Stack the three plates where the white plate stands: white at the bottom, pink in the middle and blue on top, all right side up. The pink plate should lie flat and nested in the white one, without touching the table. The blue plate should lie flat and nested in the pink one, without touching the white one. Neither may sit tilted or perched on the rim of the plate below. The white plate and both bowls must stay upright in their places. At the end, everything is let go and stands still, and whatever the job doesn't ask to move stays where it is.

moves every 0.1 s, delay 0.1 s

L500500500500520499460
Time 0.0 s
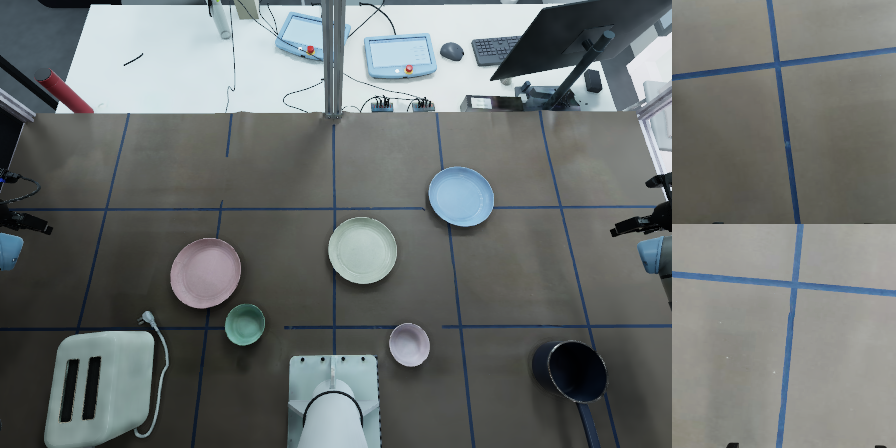C572 R700719314498600498600503509089 L297712315501600496599498487088

L500500500501540498460
L500500500501559498460
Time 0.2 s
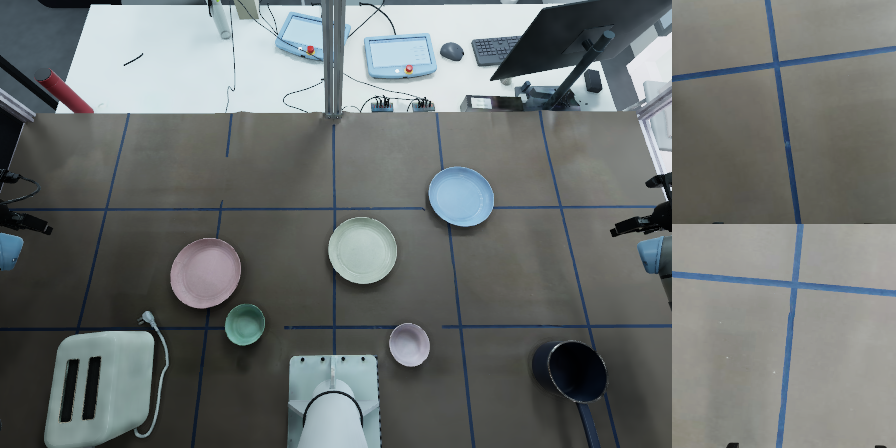C572 R700719314498600498600503509089 L297712315501600496598498479088

L500500500501571497490
L500500500501558498460
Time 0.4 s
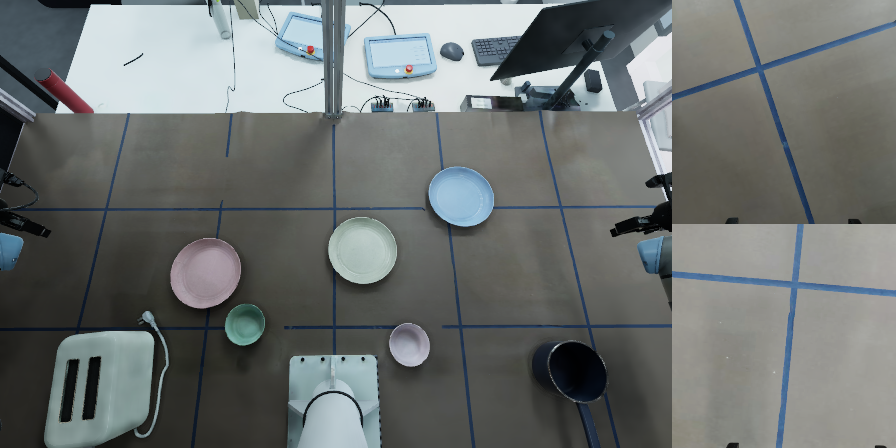C572 R700719314498600498600503509089 L297712315501600496589497454057

L500500500500541498471
L500500500500523499480
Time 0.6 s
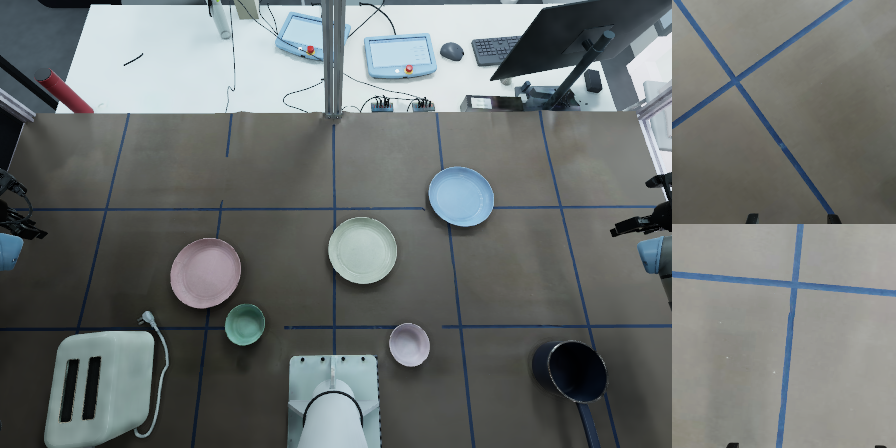C572 R700719314498600498600503509089 L297712315501600496574497433048

L500500500500511499480
L500500500500505500494
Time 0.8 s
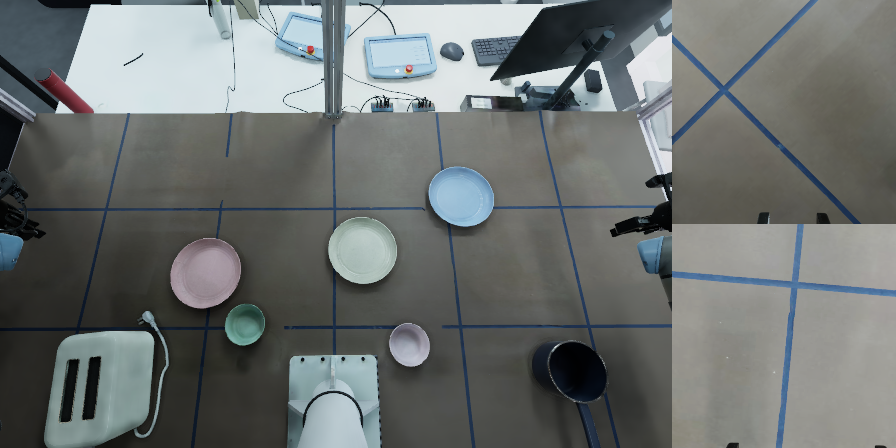C572 R700719314498600498600503509089 L297713315501600496569496427028

L515507507499503498500
L557527523496503492500
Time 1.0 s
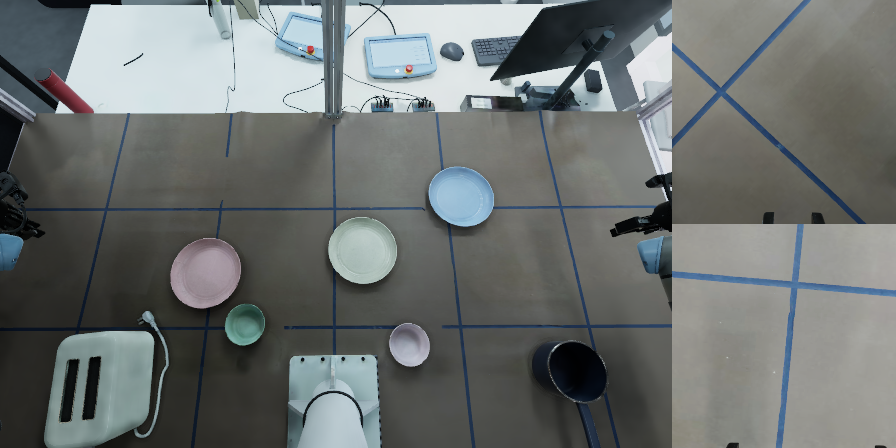C572 R700719314498600498600503509089 L297713315501600496568496427028

L618554536490503485500
L611550533490503486500
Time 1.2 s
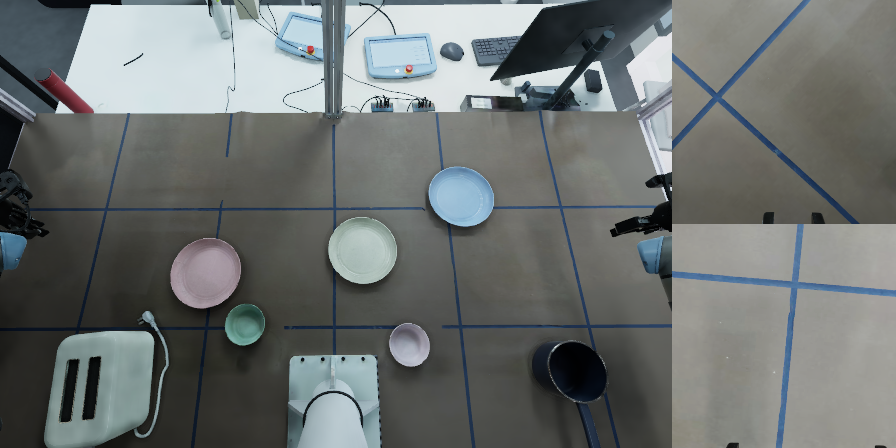C572 R700719314498600498600503509089 L304716318504600494567492426028

L590540524492502489500
L626554517486502486500
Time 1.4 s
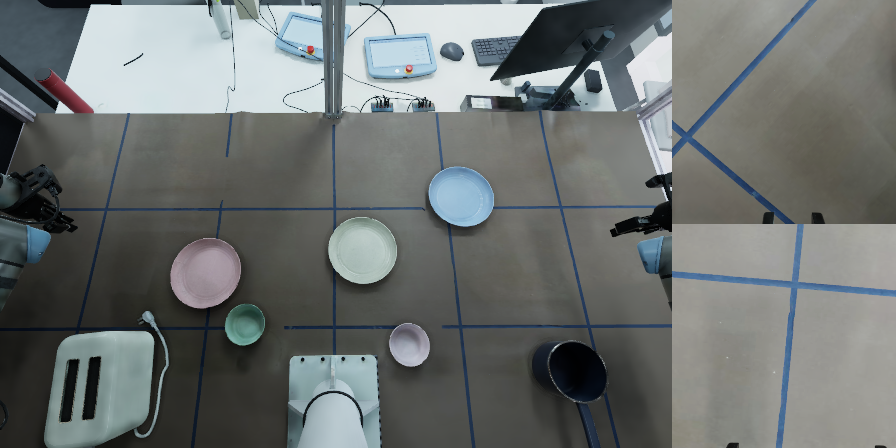C572 R700719314498600498600503509089 L320723322511599489565485425028

L599542510489502489500
L646559500482502485500
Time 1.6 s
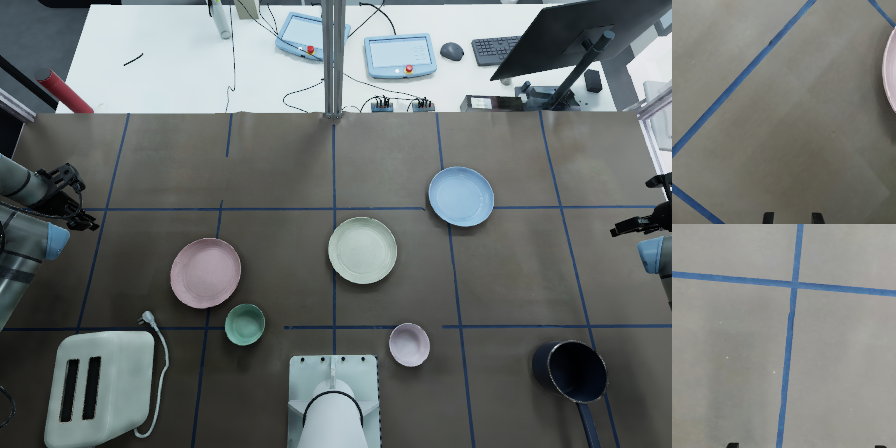C572 R700719314498600498600503509089 L332728324516598485563478426028

L617546496485502488500
L638552484481502486500
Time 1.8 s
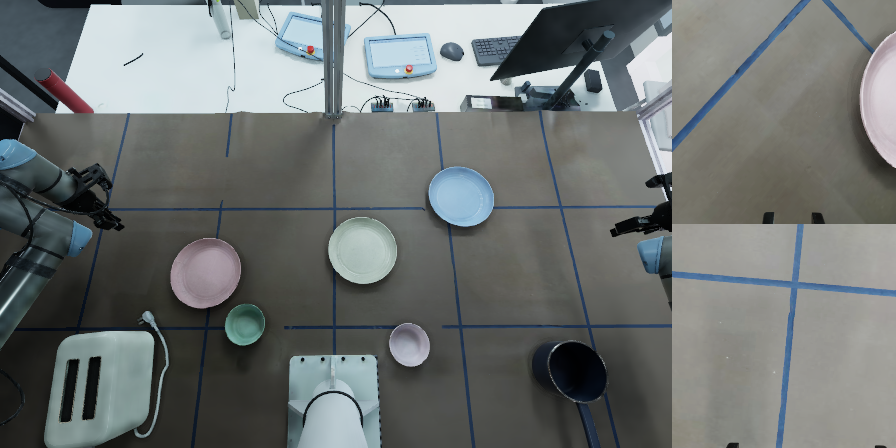C572 R700719314498600498600503509089 L347735325521595478561470427028

L604538485486502490500
L594533482487502491500
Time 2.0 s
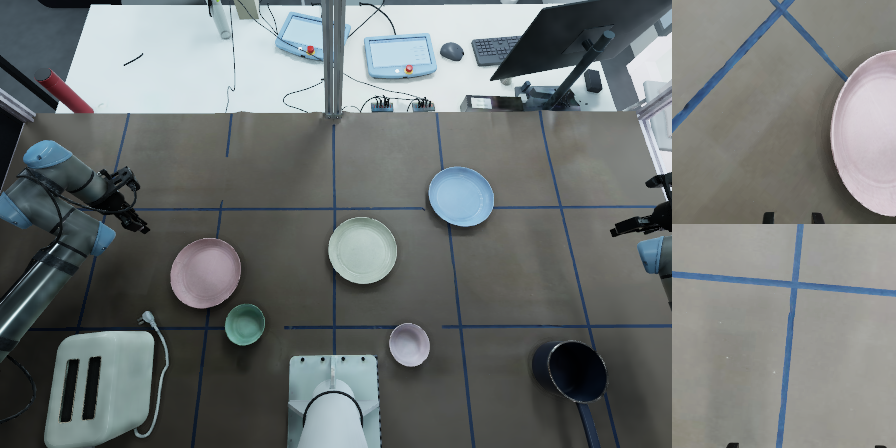C572 R700719314498600498600503509089 L362740323526592471559462429028

L564521486491501494500
L541513490494501496500
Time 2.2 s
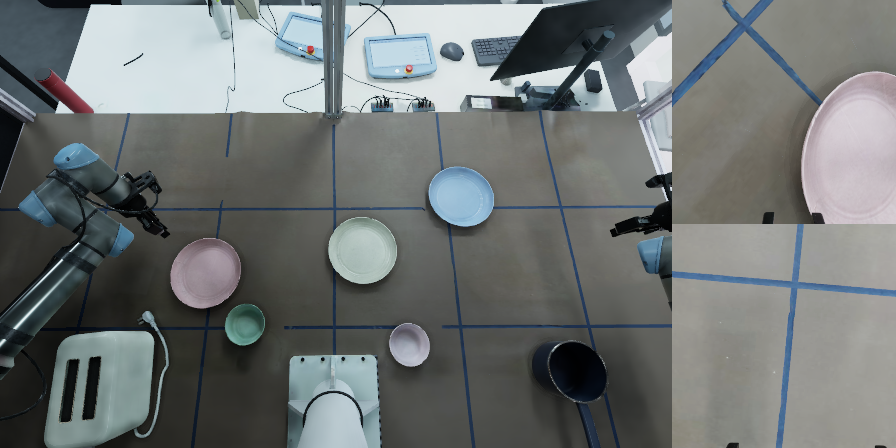C572 R700719314498600498600503509089 L372744321528590467557456431028

L523507494496500498500
L512503497
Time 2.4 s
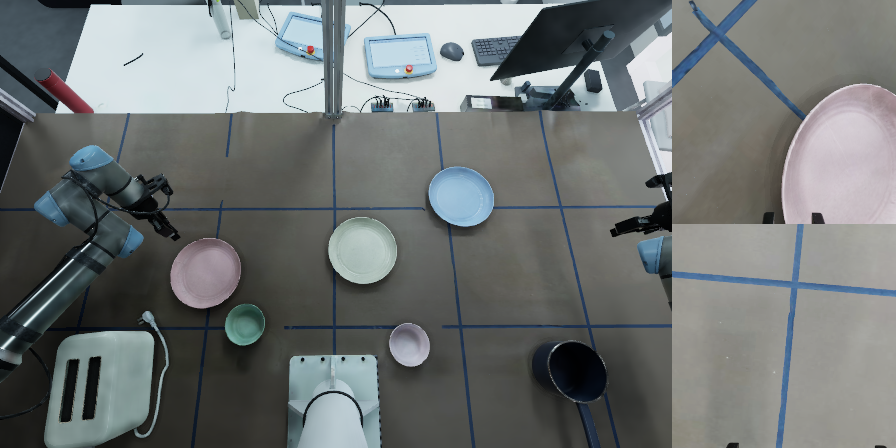C572 R700719314498600498600503509089 L376745320529589465556454431028

L506502498
L503501499
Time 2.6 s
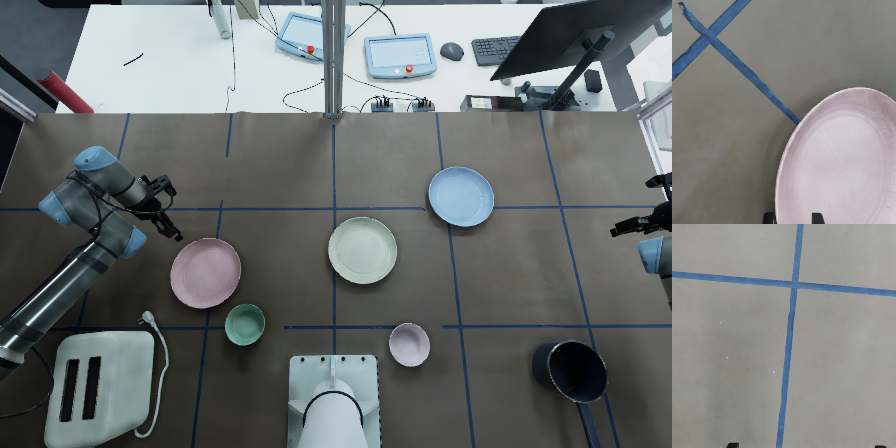C572 R700719314498600498600503509089 L378746320530588464556453432028

L502500499
hold
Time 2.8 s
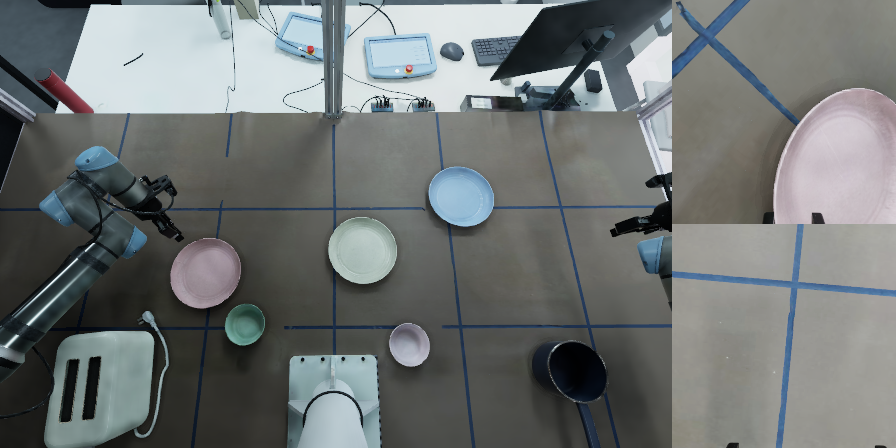C572 R700719314498600498600503509089 L378746319530588464556453432028

hold
L502505499
L504518498499500499500
L505535494498501498500
L506549490497501497500
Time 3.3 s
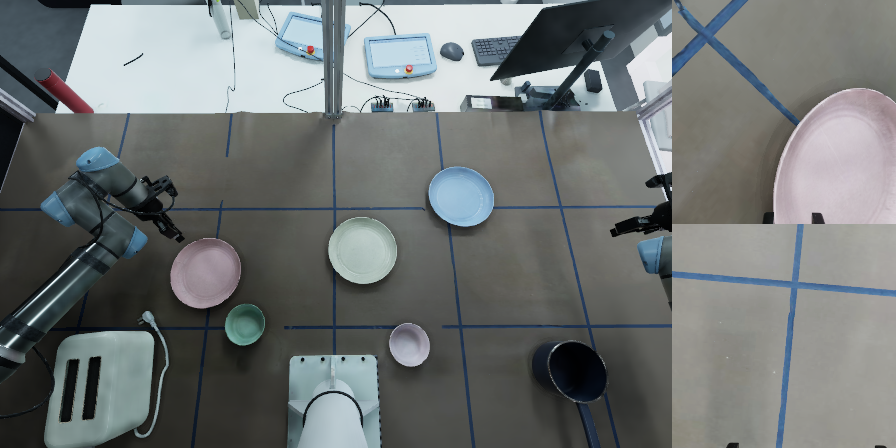C572 R700719314498600498600503509089 L378748319530588463556453432028

L506555486496500497500
L505548486497500497500
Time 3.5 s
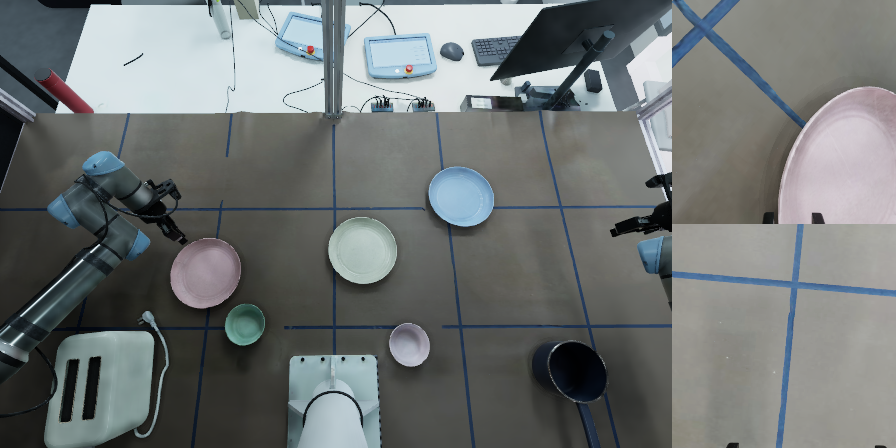C572 R700719314498600498600503509089 L379754318531587462555451433028

L504534489498500498500
L502521493
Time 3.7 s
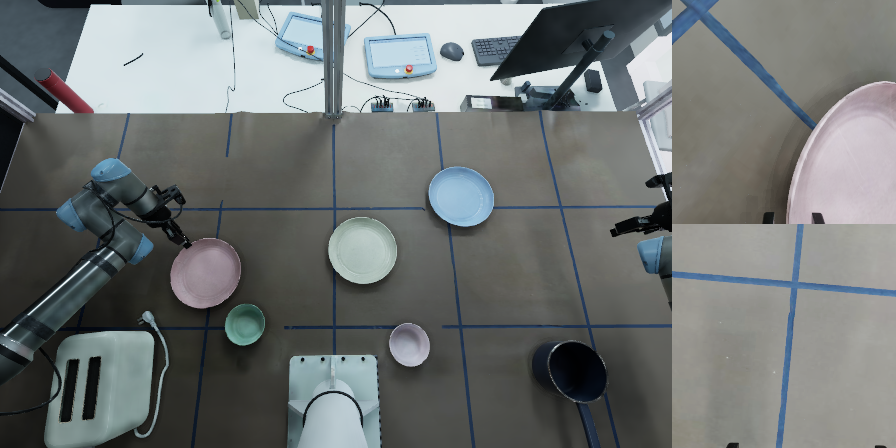C572 R700719314498600498600503509089 L379760316532586461555449433028

L502511496
L501506498
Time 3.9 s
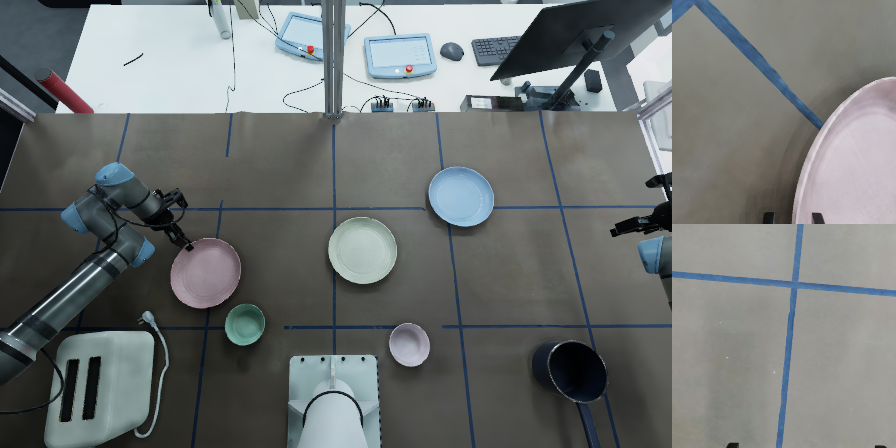C572 R700719314498600498600503509089 L379762315532586461555449434028

L501503499
hold
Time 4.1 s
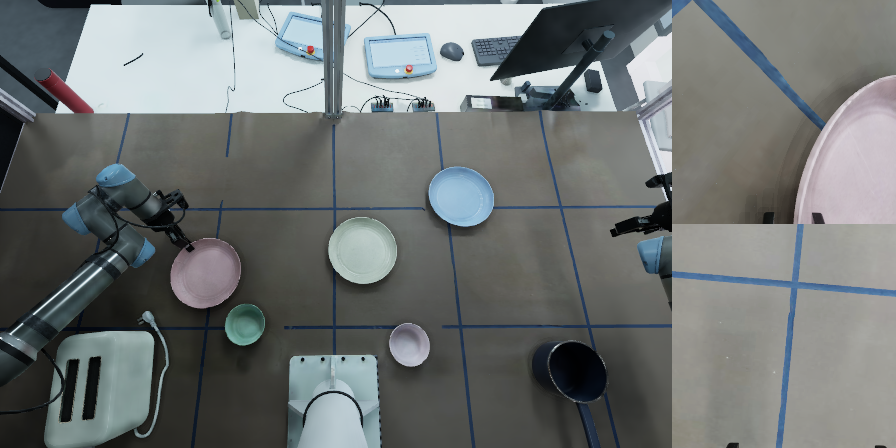C572 R700719314498600498600503509089 L380763315532586461555449434028

hold
hold
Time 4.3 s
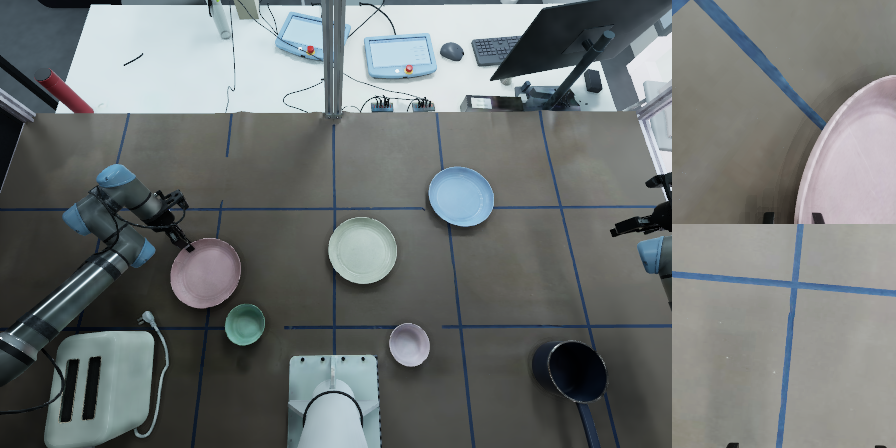C572 R700719314498600498600503509089 L380763315532586461555449434028

hold
L500499500500500500472
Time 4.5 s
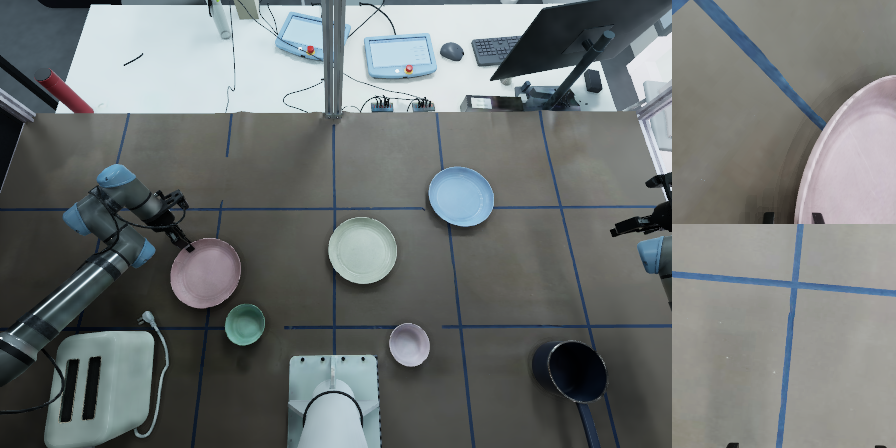C572 R700719314498600498600503509089 L380763315532586461555449434028

L500498500500500500472
L500497500500500500472
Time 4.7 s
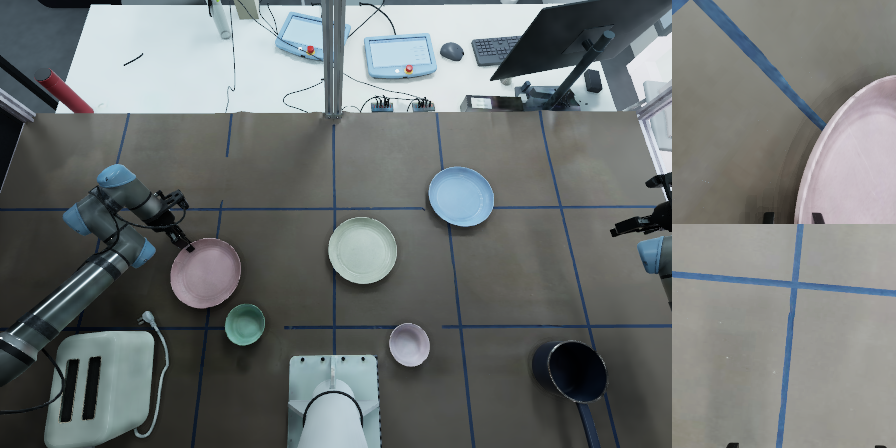C572 R700719314498600498600503509089 L380763315532586460555449434028

L500497500
L500496500500500500488
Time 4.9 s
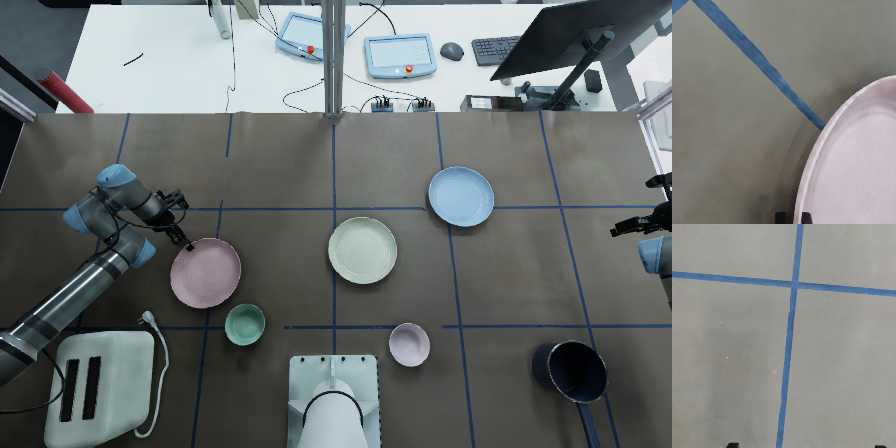C572 R700719314498600498600503509089 L380763315532586460554449434003

L499495500
L499484500
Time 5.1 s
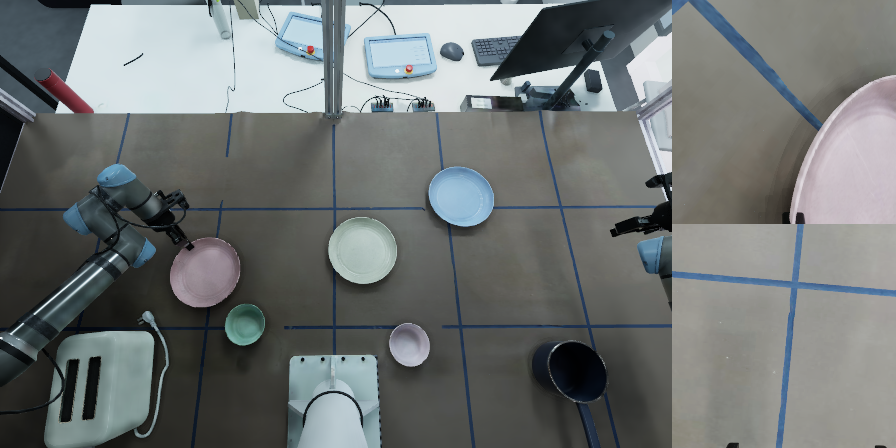C572 R700719314498600498600503509089 L380762315532586460554449434003

L500472501
L512457501500496500496
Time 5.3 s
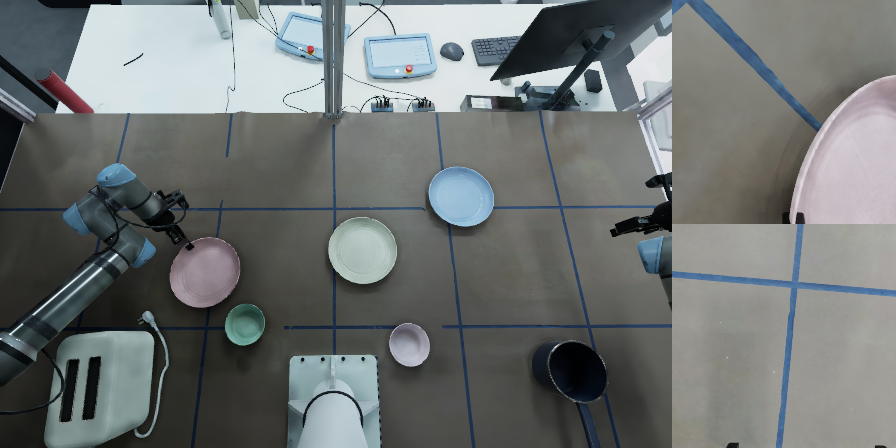C572 R700719314498600498600503509089 L380761315532586460554449434003

L524444500500493500496
L537437500500488500496
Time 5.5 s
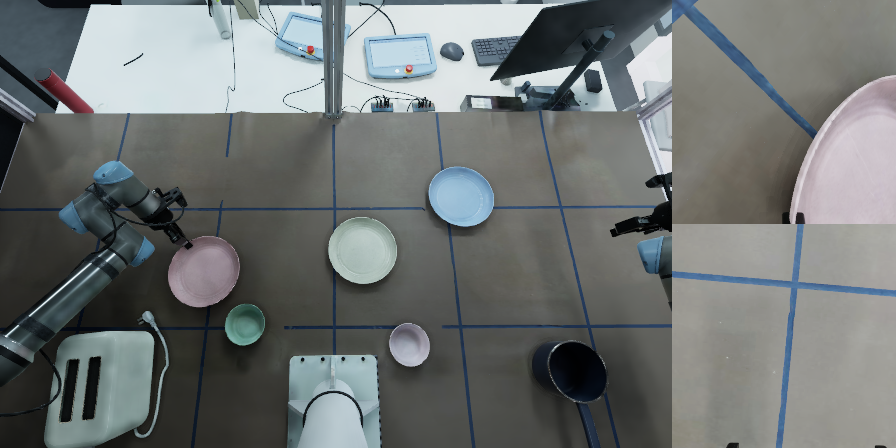C572 R700719314498600498600503509089 L382755315533586461555449434003

L547434500499485500496
L553432500499482500496
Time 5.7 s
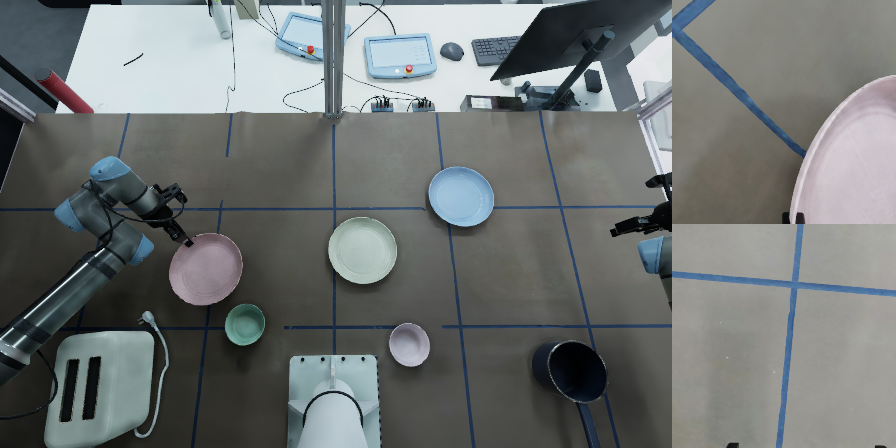C572 R700719314498600498600503509089 L387748315535586462559449437003

L556432500499481499496
L557432500500480499496
